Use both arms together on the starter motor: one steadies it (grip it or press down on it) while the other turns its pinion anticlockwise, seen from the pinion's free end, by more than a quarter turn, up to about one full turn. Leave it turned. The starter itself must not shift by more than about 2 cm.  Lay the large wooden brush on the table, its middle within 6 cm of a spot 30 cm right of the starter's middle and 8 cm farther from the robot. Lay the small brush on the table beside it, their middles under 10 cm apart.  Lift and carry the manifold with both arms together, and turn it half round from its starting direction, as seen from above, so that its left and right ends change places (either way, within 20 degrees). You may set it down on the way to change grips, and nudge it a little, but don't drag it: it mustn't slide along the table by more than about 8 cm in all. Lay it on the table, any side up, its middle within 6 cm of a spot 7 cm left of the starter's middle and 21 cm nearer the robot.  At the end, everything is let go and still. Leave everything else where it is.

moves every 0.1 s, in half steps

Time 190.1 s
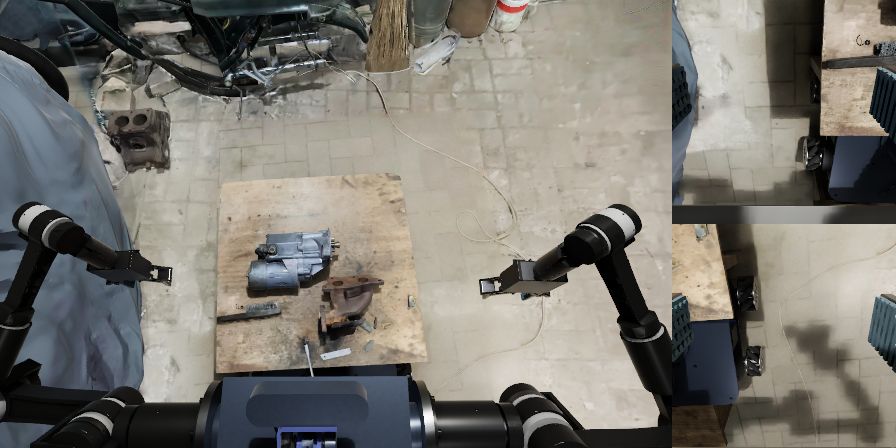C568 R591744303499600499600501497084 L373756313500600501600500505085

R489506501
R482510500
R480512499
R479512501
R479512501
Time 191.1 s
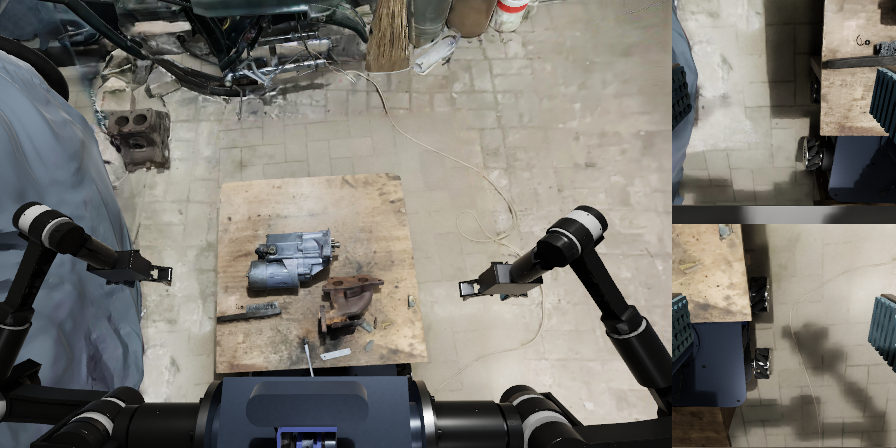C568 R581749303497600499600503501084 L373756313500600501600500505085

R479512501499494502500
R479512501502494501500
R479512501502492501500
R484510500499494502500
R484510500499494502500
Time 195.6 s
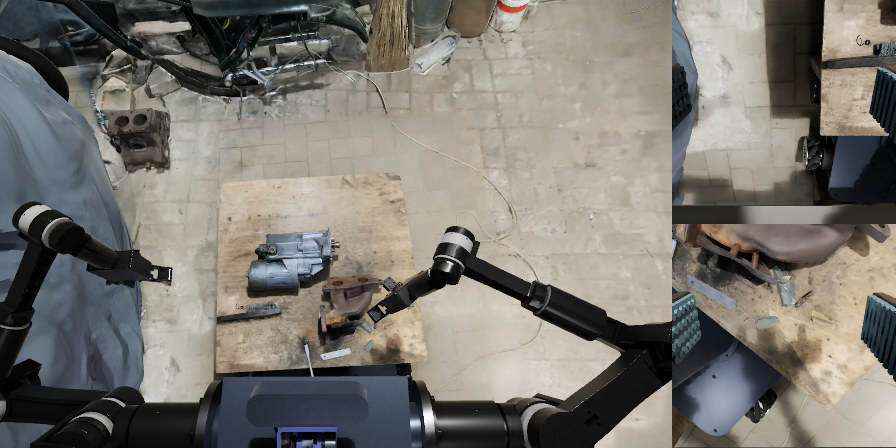C568 R522775303474597501575519564078 L373756313500600501600500505085

R479512504503492503500
R479514504503492503500
R479514504502492501500
R479514504502492501500
R477512502503492503500
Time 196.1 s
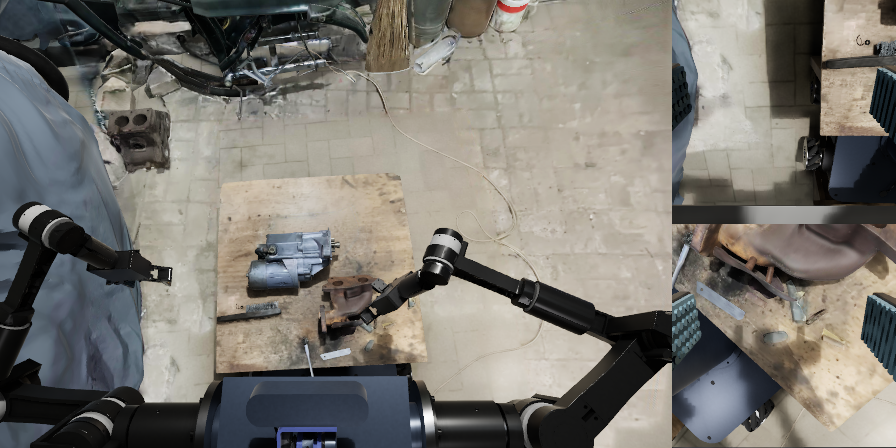C568 R516778304472596501570520569078 L373756313500600501600500505085

R478512505504492501500
R483512505503492500500
R482512503503492503500
R479512504503492503500
R479514504504492501500
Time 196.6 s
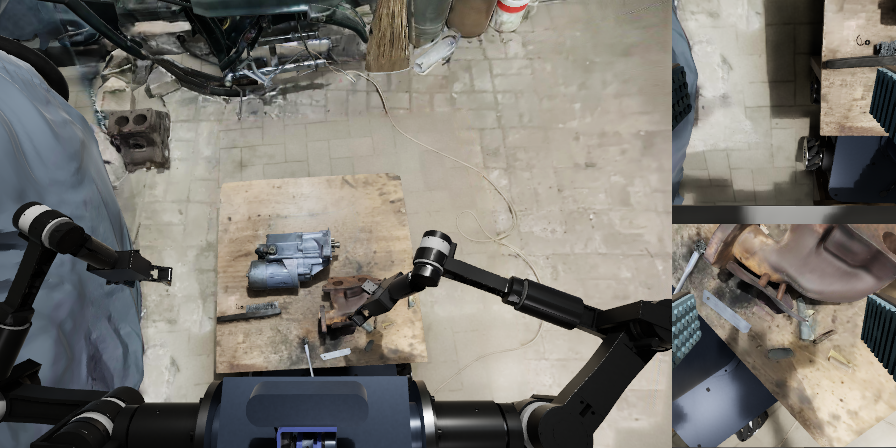C568 R509781304469595501564520574078 L373756313500600501600500505085

R479514504504492501500
R477514502503492503500
R479514504503492503500
R479514504502492501500
R482510503502494501500
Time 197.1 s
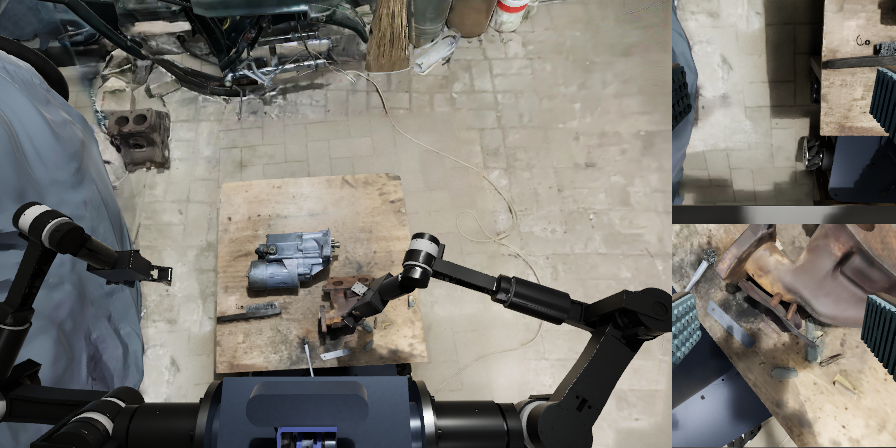C568 R502784304466594501557519580078 L373756313500600501600500505085

R482510503504494501495
R481514505504492501495
R479514504504492501500
R477514502503494503500
R476514504503492503500
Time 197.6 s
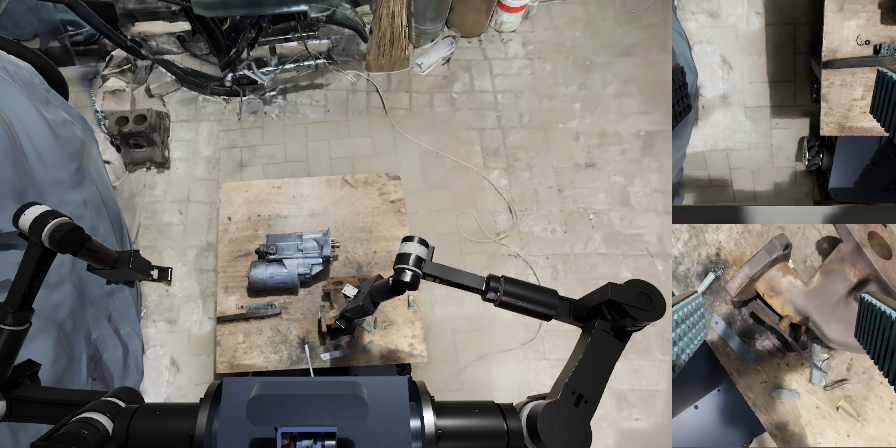C568 R495787304464593502551518584073 L373756313500600501600500505085

R478514505504492501500
R479514504504492501500
R483512502503494503500
R482512503503494503500
R481512505504492501500
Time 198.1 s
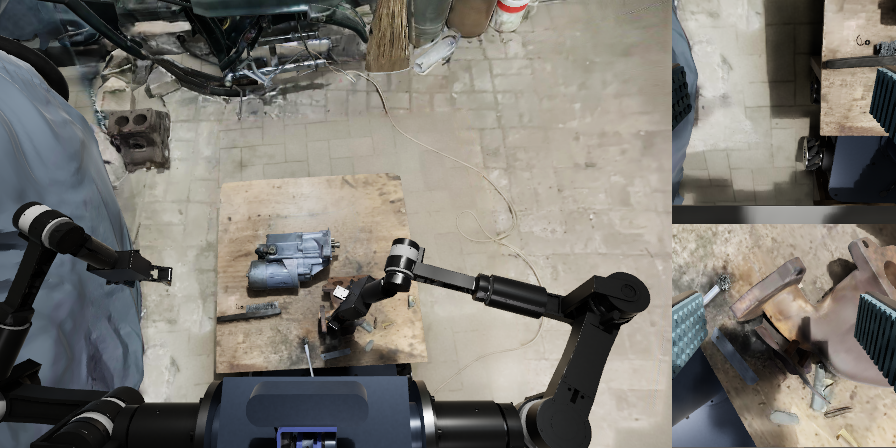C568 R489790304461592502545517588073 L373756313500600501600500505085

R479514504504492501500
R478514505504492501500
R476514504504492501500
R477514502503492503500
R479514504503492503500
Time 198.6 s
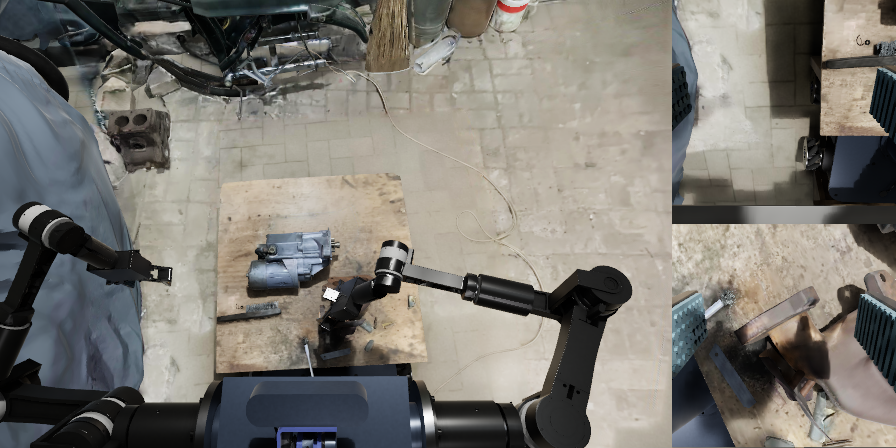C568 R482793304459591502538515591073 L373756313500600501600500505085

R483512505504494501500
R482512503504494501500
R479514504504494501500
R479514504504492501500
R477514502504492501500
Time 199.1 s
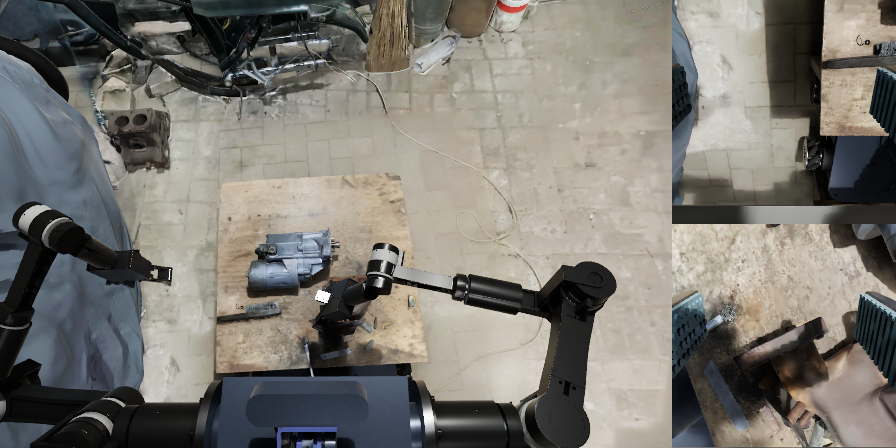C568 R476796304457590503532512594073 L373756313500600501600500505085

R477514502504494501500
R479514504504492501500
R478514505503492503500
R482512503503494503500
R482512503504494501500
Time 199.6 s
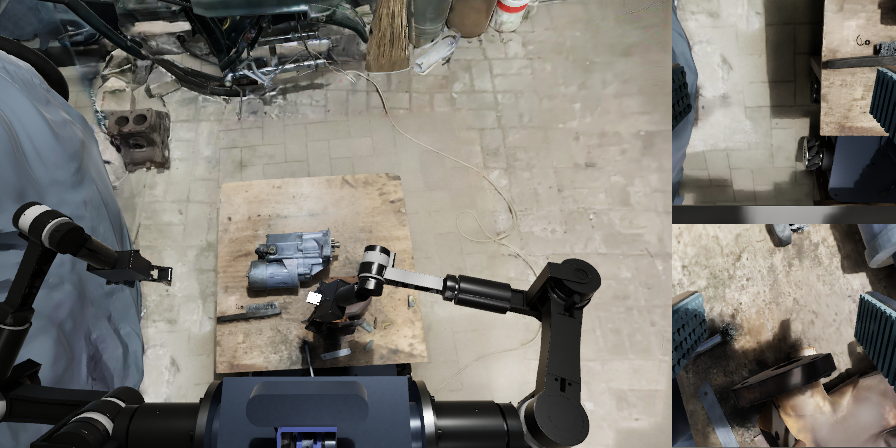C568 R470798305455589503526510596073 L373756313500600501600500505085

R481514505504492501500
R479514504506492502500
R479516504506494502500
R476516504504494501500
R477514502504492501500
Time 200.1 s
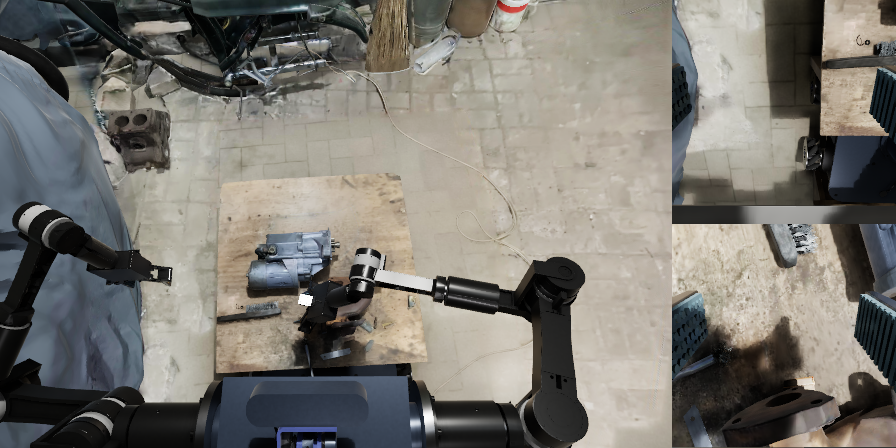C568 R463801305452588503518506598073 L373756313500600501600500505085

R477514502504492501500
R483512505504494501500
R483512505504494501500
R479514504504494501500
R477514502506492502500
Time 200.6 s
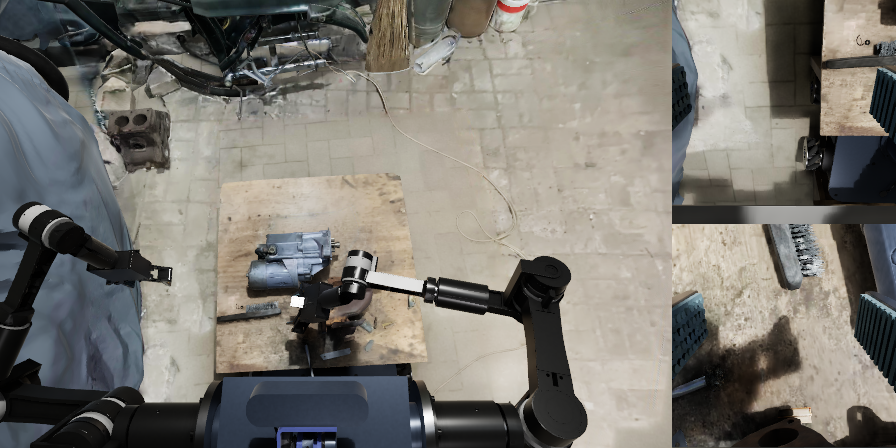C568 R457804305450587504512503599073 L373756313500600501600500505085

R479516504506492502500
R478516505504494501500
R477514502504494501500
R477514502506492502500
R483514505504494501500
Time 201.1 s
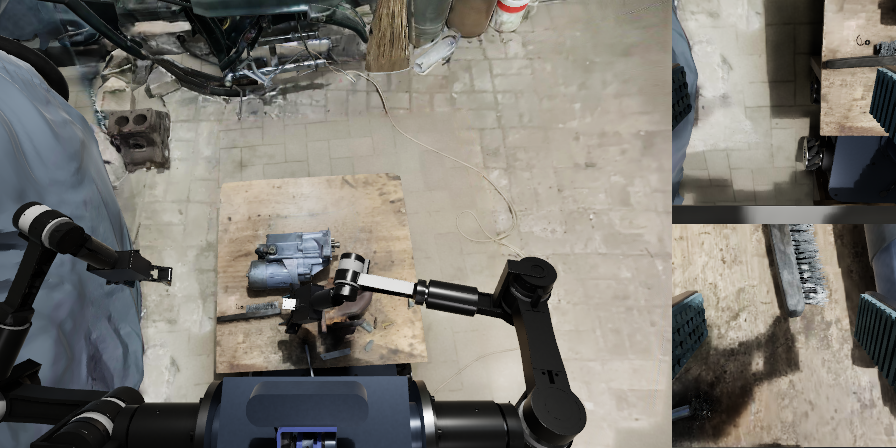C568 R450807305448585504505499600073 L373756313500600501600500505085

R483514505504494501500
R479514504506492502500
R477514502504494501500
R477514502504494501500
R477514502506492502500
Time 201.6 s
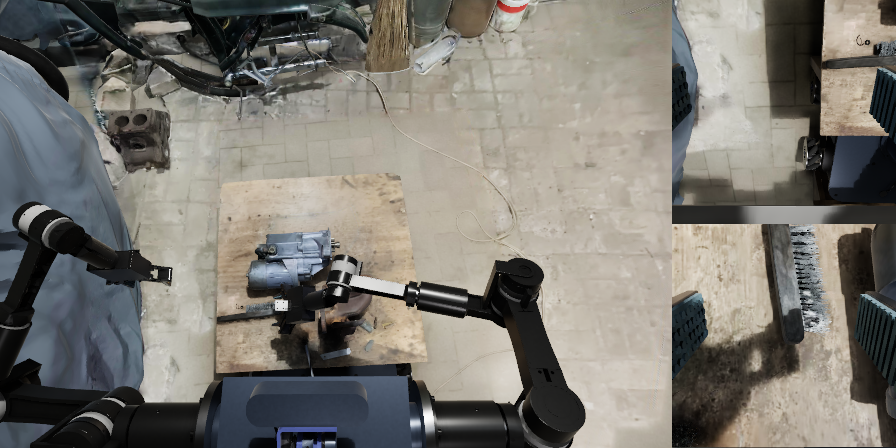C568 R444810305445584504499494600073 L373756313500600501600500505085

R479516504506494502500
R479516504504494501500
R483514502504494501500
R485512503504496501500
R486512504504494501500
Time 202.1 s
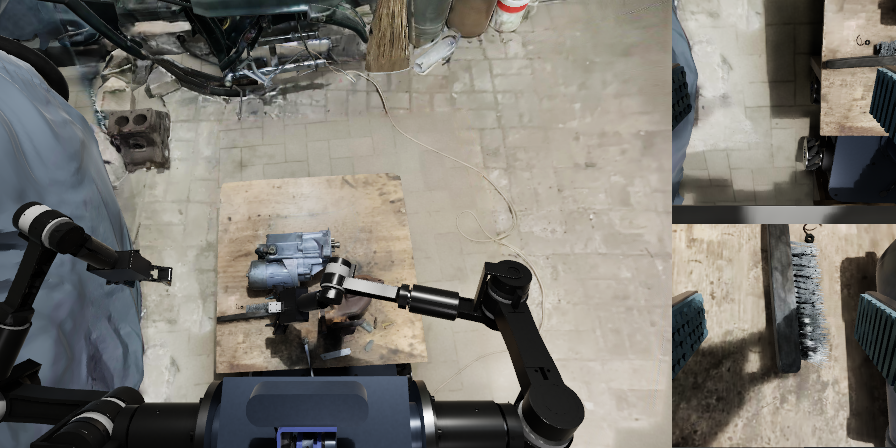C568 R438813306443582505494490599073 L373756313500600501600500505085

R487510503504494501500
R487510503
R489510501503496500500
R490510502
R492510504503498500500
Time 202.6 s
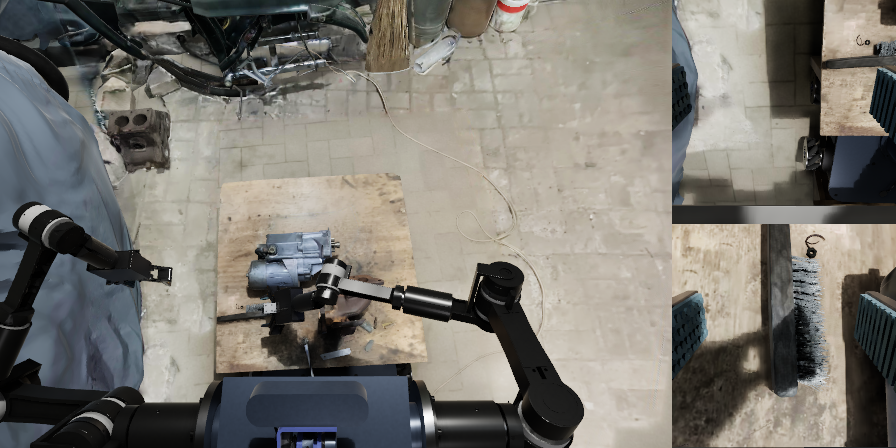C568 R434814306442582504491488599073 L373756313500600501600500505085

R495508503503496500500
R495508503
R496508502503498500500
R496506502
R497508503
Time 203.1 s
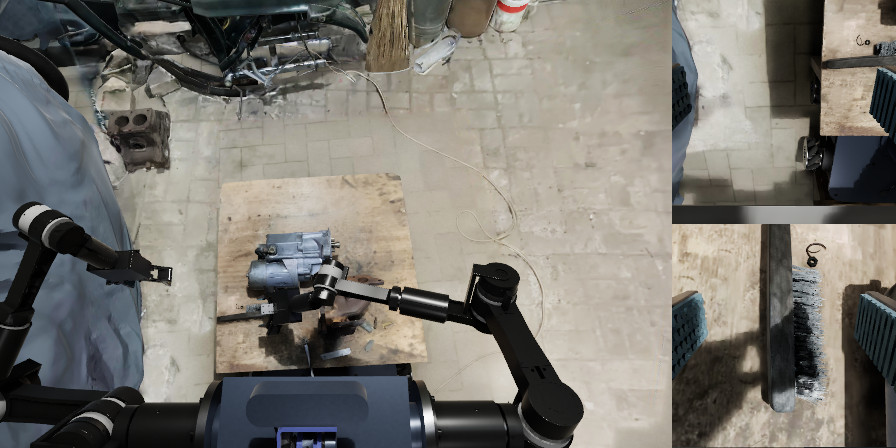C568 R432815306442581504489486598073 L373756313500600501600500505085

R497506503503498500500
R499506504
R499508504
R500506503
R500506503503498500500
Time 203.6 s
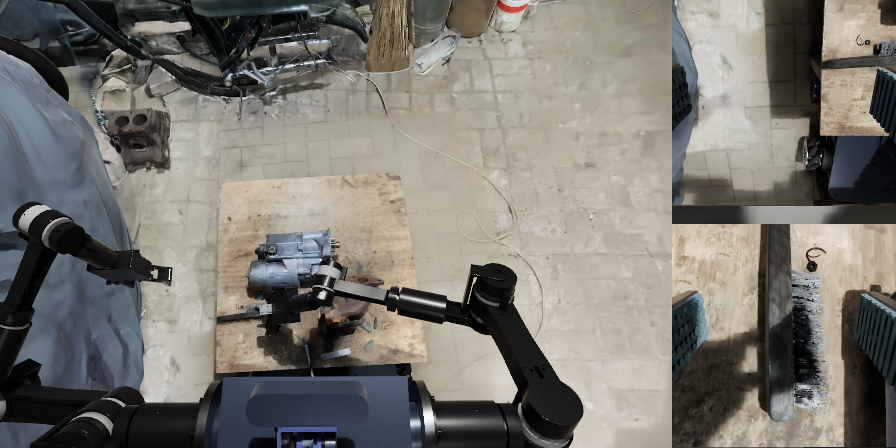C568 R431816306441581505488486598073 L373756313500600501600500505085

R499506504
R499506504
R500506503501498498500
R500506503
R500506503
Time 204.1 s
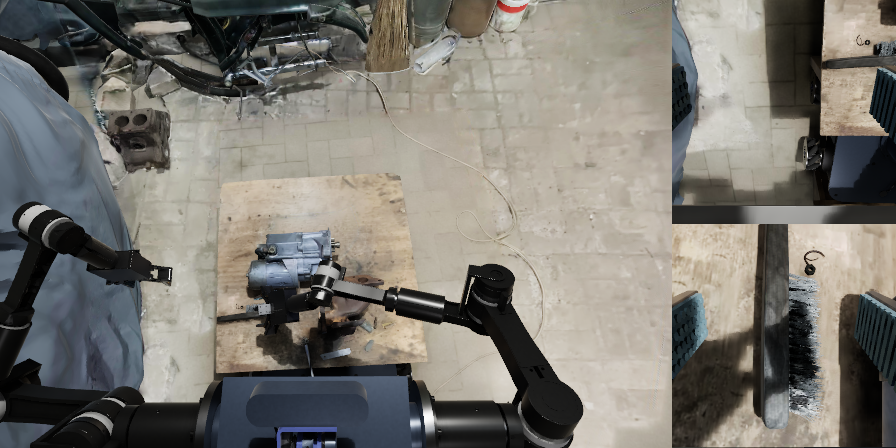C568 R429816306441581505487484598073 L373756313500600501600500505085

R500506503503498500500
R499506504
R500506503
R503506503
R503506503
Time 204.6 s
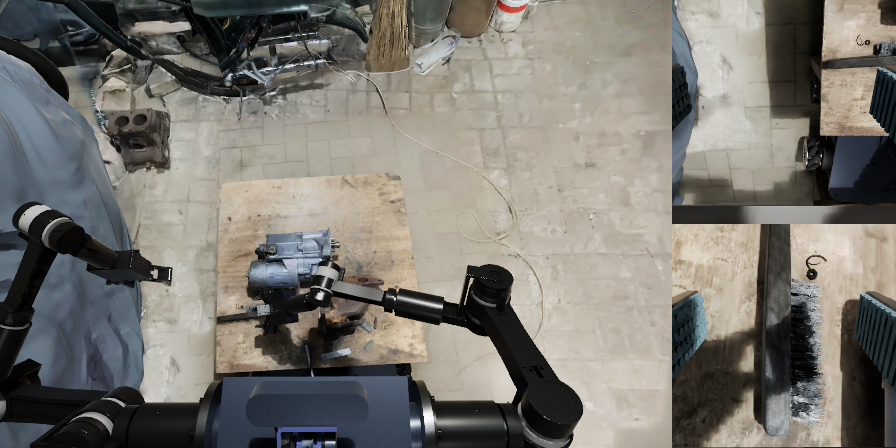C568 R428817306441580505486484598073 L373756313500600501600500505085

R505504504
R505504504
R505504504
R502504501
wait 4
R495508503
R488516506
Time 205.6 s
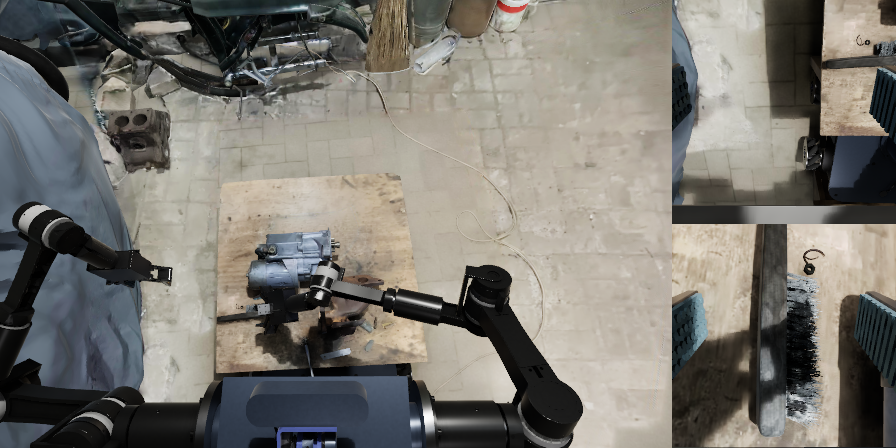C568 R428819307441581505486483597073 L373756313500600501600500505085

R486516504
R486514504500498500500
R487514503
R492510501
R492510501
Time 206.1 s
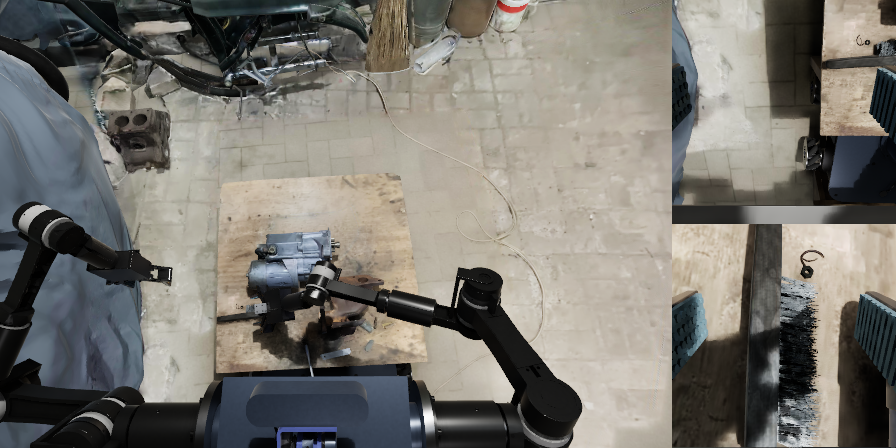C568 R425822308441581505485483597073 L373756313500600501600500505085

R492510501
R492510501
R493508502
R493508499
R493508499
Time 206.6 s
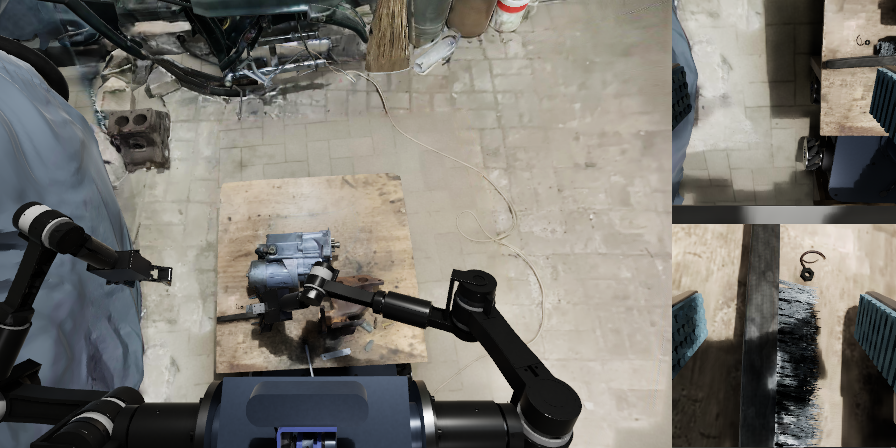C568 R423825308441581505485483597073 L373756313500600501600500505085

R494506501
R497504500
R497504500
R497506500
R496504499
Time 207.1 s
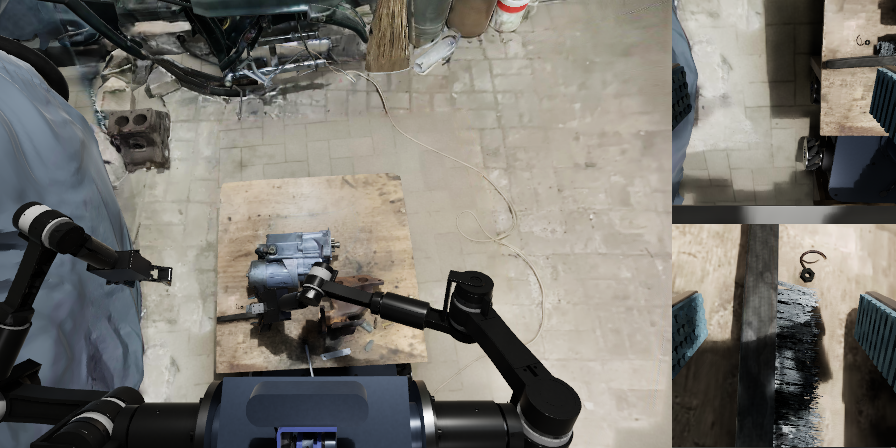C568 R423826309441581505485483597073 L373756313500600501600500505085

R496504499
R497504500
R497504500
R497504500
R497504500
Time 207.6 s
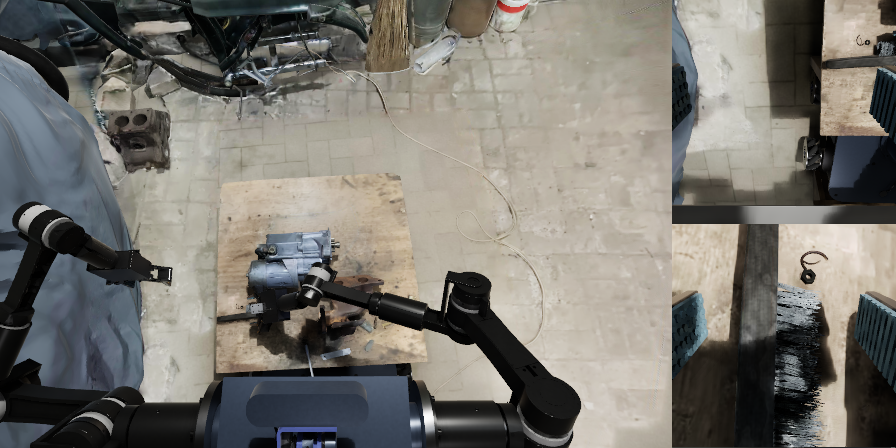C568 R422827309441581505485483597073 L373756313500600501600500505085

R497504500
R496504499
R497504500
R497504500
R497504500
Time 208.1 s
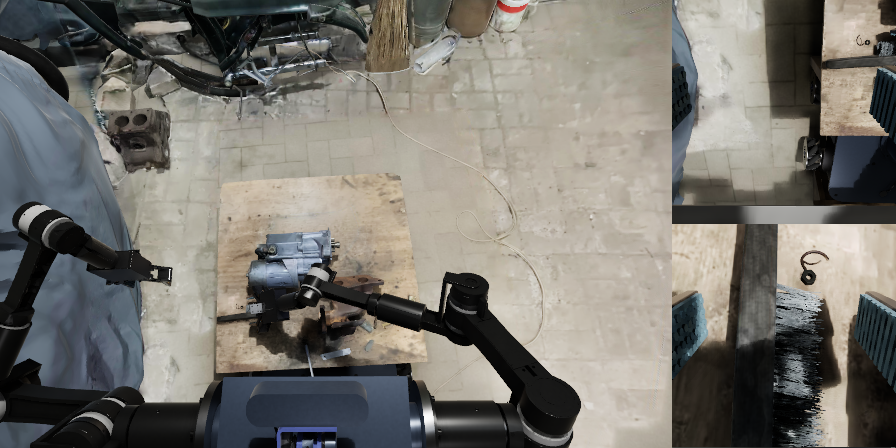C568 R421828309441581505485483597073 L373756313500600501600500505085

R497502497
R498500499500500500460
R500500500500500500460
R500500500500500500460
R500500500500500500460
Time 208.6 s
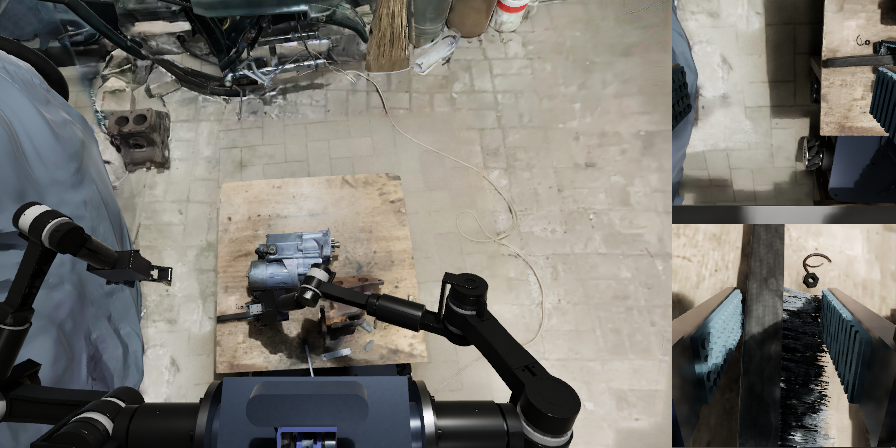C568 R421828308441581505485483597040 L373756313500600501600500505085

R500500500500500500461
R500500500500500500461
R500500500500500500461
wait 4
R503490503
R506478502
R507472503
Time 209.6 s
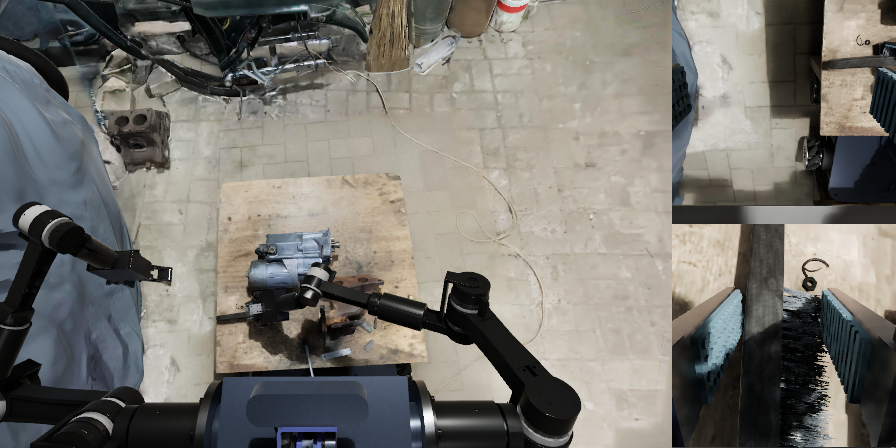C568 R421825308441581505485483597040 L373756313500600501600500505085

R506474505
R506474505
R506480505
R506480505
R507476503
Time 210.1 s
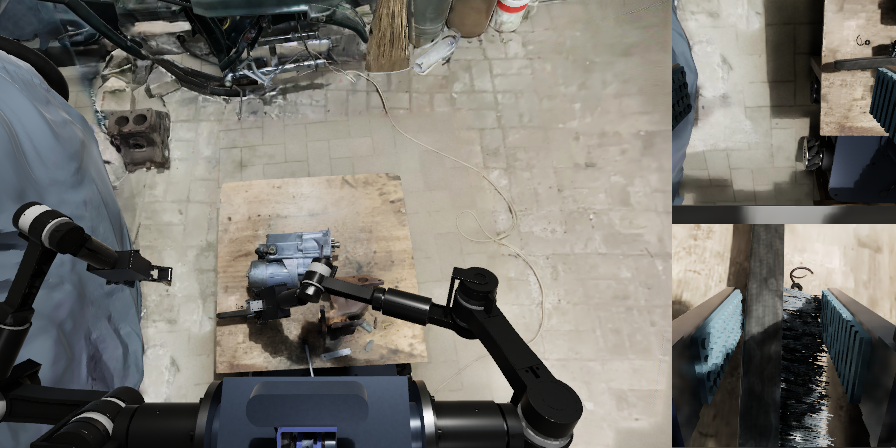C568 R423820309441581505485483597040 L373756313500600501600500505085

R506474505
R506472505
R507472503500502500490
R508474506
R508474506
